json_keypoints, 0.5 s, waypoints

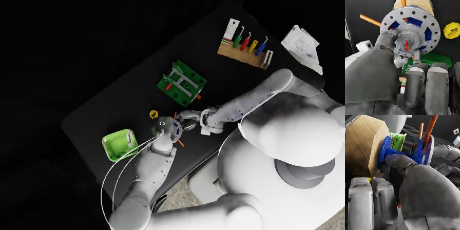R 353 172 62, -8 94 -34, -88 10 46, 0, tips -36 -92 188, -35 -96 188, -22 -78 94, -2 -80 88, 17 -86 79. L 354 191 131, -4 1 -100, 93 -35 -4, 50, tips -56 67 192, -56 129 193, -27 82 91, -7 83 86, 12 89 76. Camera 222 258 1208, 16 -11 -98, -59 -81 -1
{"right": {"points": [362.3, 59.4, 102.6, 361.9, 170.9, 57.1, 344.3, 172.8, 66.4], "thumb": [-35.7, -92.4, 188.0], "index": [-35.4, -96.3, 187.9], "middle": [-22.4, -78.3, 94.1], "ring": [-2.3, -79.9, 88.4], "little": [16.7, -85.5, 78.7]}, "left": {"points": [358.5, 189.6, 250.7, 386.7, 178.5, 129.3, 320.9, 203.5, 132.2], "thumb": [-56.4, 67.1, 192.5], "index": [-55.8, 128.7, 193.3], "middle": [-27.3, 81.9, 91.0], "ring": [-7.3, 83.3, 86.2], "little": [12.1, 88.7, 76.0]}}

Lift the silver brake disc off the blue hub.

{"right": {"points": [362.4, 59.5, 102.8, 362.0, 170.9, 57.2, 344.4, 172.9, 66.5], "thumb": [-35.8, -92.2, 188.1]}, "left": {"points": [358.4, 189.8, 246.4, 388.1, 178.0, 125.0, 319.3, 204.2, 128.0], "index": [-55.5, 127.9, 193.2]}}
